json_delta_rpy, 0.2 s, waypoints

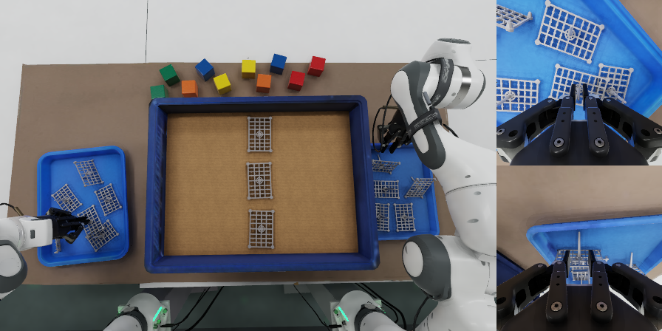R 588 -471 63, -59 6 -80, -10 -100 0, 29. L 362 548 55, 6 -20 -98, -69 -72 11, 13. Camera 442 4 868, 12 0 -99, -1 -100 0

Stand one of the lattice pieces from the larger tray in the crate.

{"right": {"position": {"x": -19.5, "y": 2.1, "z": -19.8}, "rotation": {"roll": -0.1, "pitch": -0.2, "yaw": 0.0}, "grip": 0.34}, "left": {"position": {"x": -0.1, "y": 0.0, "z": 3.9}, "rotation": {"roll": 0.0, "pitch": 0.1, "yaw": 0.0}, "grip": 0.00}}
